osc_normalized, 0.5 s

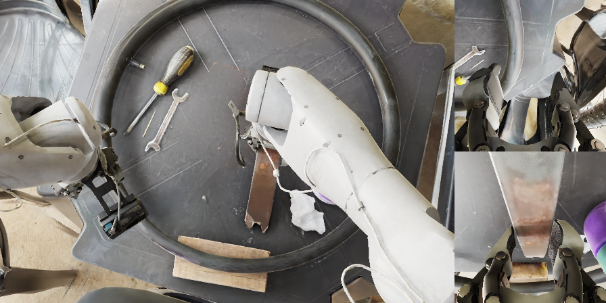R 459 -31 53, -6 0 -100, 10 -99 0, 45. L 291 234 153, -6 1 -100, -79 61 6, 59. Camera 221 -25 1073, 20 6 -98, 31 -95 0

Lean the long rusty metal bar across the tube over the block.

[-0.003, 0.001, 0.000, -0.002, 0.000, 0.002, 1.00, 0.000, 0.000, 0.000, 0.000, 0.000, 0.000, 0.01]
